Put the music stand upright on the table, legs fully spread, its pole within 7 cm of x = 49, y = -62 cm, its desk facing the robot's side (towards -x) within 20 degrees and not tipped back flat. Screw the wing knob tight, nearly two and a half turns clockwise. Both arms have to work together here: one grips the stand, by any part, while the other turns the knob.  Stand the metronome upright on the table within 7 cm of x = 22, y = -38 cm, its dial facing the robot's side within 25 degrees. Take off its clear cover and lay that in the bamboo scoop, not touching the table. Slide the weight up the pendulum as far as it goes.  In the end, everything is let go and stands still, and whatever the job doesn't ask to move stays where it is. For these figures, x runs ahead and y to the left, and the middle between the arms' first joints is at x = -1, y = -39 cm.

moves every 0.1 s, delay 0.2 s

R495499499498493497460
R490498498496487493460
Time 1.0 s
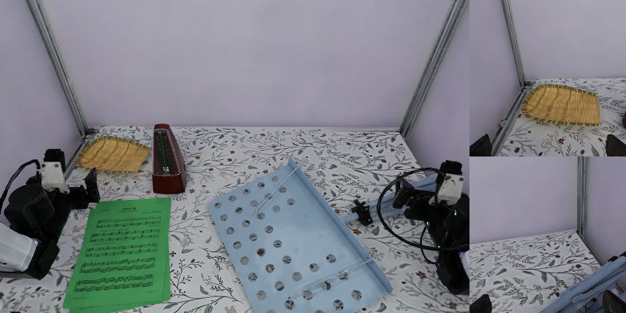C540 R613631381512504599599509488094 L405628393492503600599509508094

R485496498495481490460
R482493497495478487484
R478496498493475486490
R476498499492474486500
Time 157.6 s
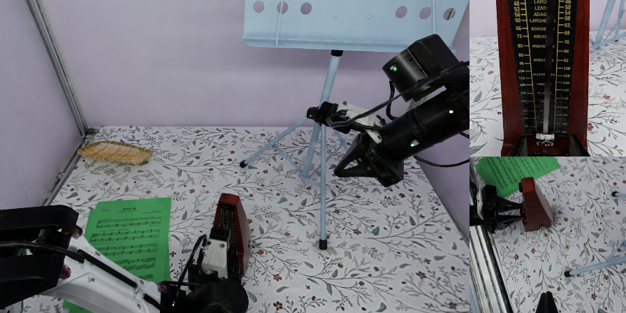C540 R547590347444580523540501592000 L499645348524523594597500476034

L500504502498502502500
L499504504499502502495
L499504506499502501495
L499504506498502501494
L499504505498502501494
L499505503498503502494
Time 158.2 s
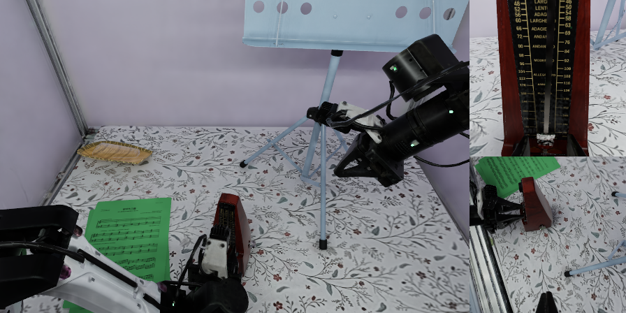C540 R547590347444580523540501592000 L499645348523523595597500476029

L500505502498503502494
L499505502498503502494
L499505502498503502494
L499505502498503502494
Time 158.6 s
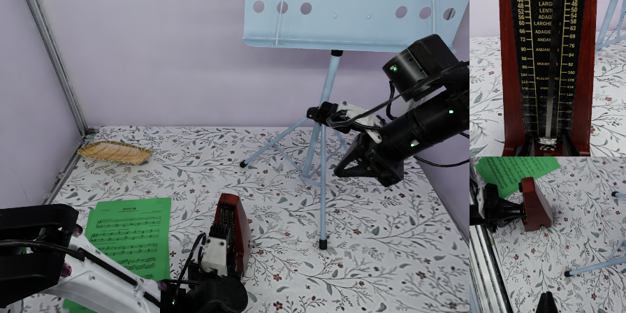C540 R547590347444580523540501592000 L499645348523523595597499476021

L499505502498503502495
L499505502499503502500
L499505502499503502500
L499505502498503502500
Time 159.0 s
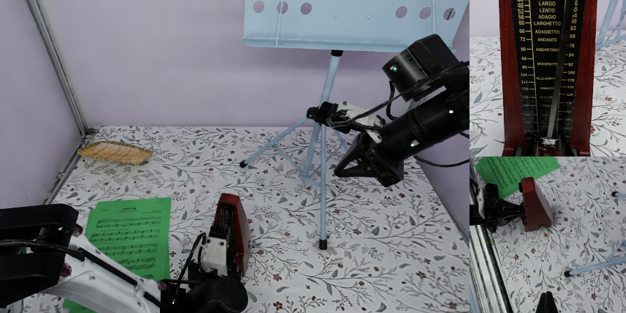C540 R547590347444580523540501592000 L499645348523523595597499476015

L499505502498503502500
L499505502498502502500
L499505502498502502500
L499505502498502502500
L499505502498502502500
L499505502498502502500
L499505501498502502500
L499504501
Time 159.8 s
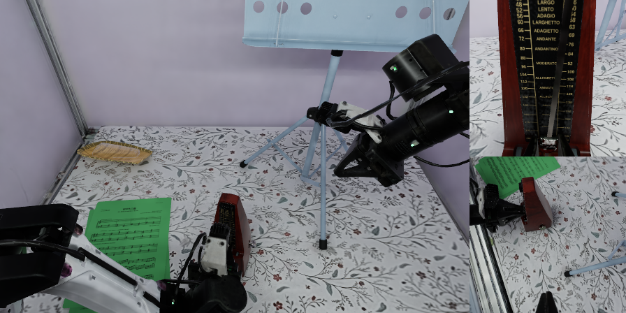C540 R547590347444580523540501592000 L499645349524523594597500475015

L498503500
L498501500
hold
hold
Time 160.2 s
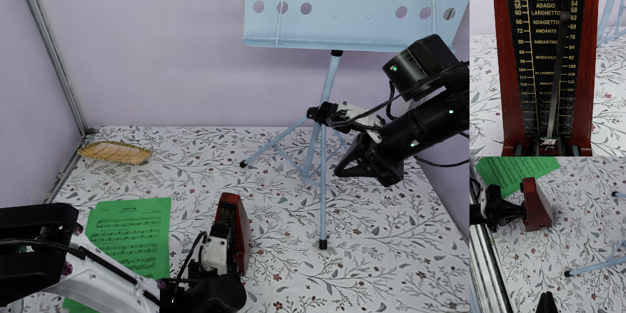C540 R547590347444580523540501592000 L499646349525525594597500474015

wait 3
L499490501
L499481503
L500472504
L500463505
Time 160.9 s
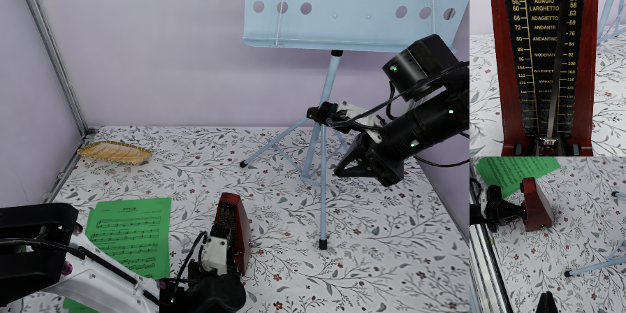C540 R547590347444580523540501592000 L499646349526526593596501473015

L502457506502498497500
L504454507503498497500
L504455507503498497500
L504455507503498497500
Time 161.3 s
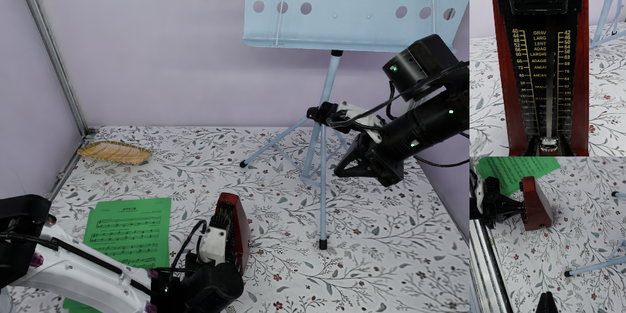C540 R547590347444580523540501592000 L498640350526528592596503472015

L504457506503498497500
L503459506503497497500
L503462506503497497500
L503465506503497497500
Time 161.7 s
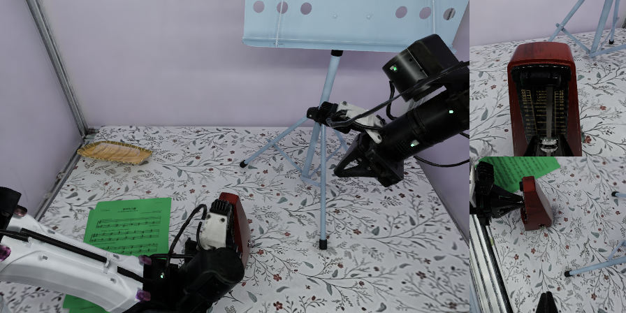C540 R547590347444580523540501592000 L499632351527528592596503471015

L502470505503498496500
L501475504503498496500
L501478504503498496500
L501480503503497496500
